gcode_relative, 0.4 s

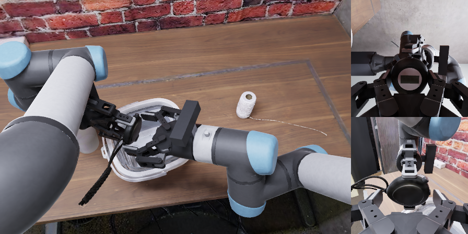R 376 144 287, 47 82 -31, 87 -50 0, 85. L 386 155 288, -49 -87 0, -1 0 100, 59. Camera 22 110 875, 54 -9 -84, -16 -99 0

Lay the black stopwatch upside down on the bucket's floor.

T1 G91 G1 X-9.9 Y-35.2 Z7.0 A-3.3 B-1.9 C-0.4 S84.9
T2 G91 G1 X5.5 Y6.2 Z-3.4 A-0.4 B-3.3 C-2.3 S49.2
